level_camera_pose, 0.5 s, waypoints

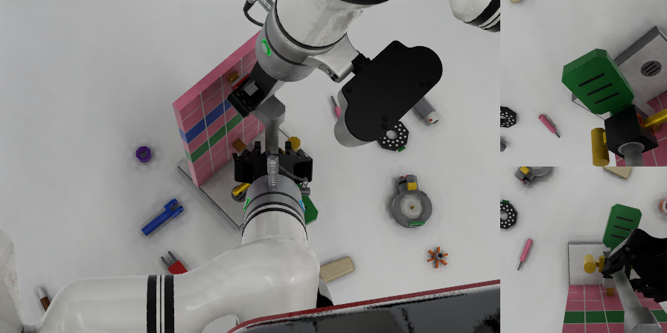R 7 579 302, -18 97 18, -72 0 -70, 24. L 28 678 278, 3 73 68, -100 3 2, 30. Camera 831, 0 93 36, 100 0 0
R502645326482597518428500430024 L507670320503573568400503502030

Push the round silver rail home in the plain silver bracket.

R502645326482597518428500430000 L507670320503573569400503502000
